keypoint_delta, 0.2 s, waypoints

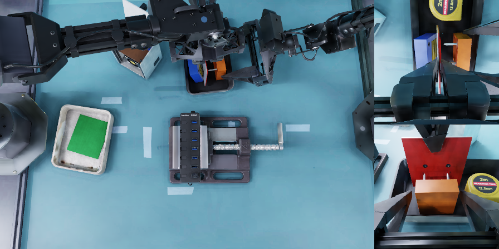R 72 751 322, -92 38 -11, -13 -1 99, 64. L 18 698 314, -4 99 16, 99 2 13, 3. Camera 806, -3 98 22, 100 3 0

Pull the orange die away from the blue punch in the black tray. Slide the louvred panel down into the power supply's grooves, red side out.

R523489503501501501502501501 L501469502498500499507500501
